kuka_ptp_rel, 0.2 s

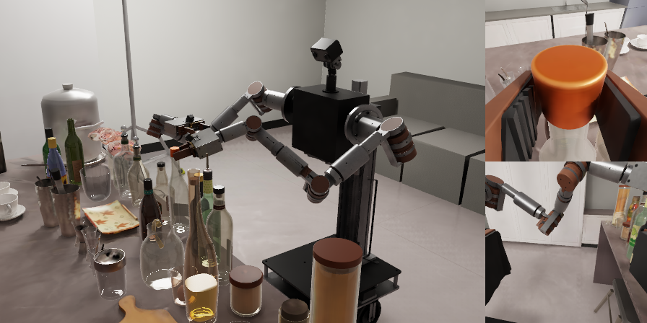R joints -44 72 94 -71 107 97 -61, 644 -143 272, -17 98 0, 98 17 0, 72. L joints -149 -87 133 -83 3 67 -43, 882 124 294, 91 -29 -30, -30 -95 -2, 31. Torso joints 465. Base. Camera 1578 1553 842, -52 -78 -34, -83 56 0

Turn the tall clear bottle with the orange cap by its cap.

R: GRIP(72.0)
L: PTP_REL {A1 -0.11, A2 4.46, A3 -1.54, A4 -1.41, A5 -11.70, A6 -6.07, A7 8.14}
L: GRIP(20.6)
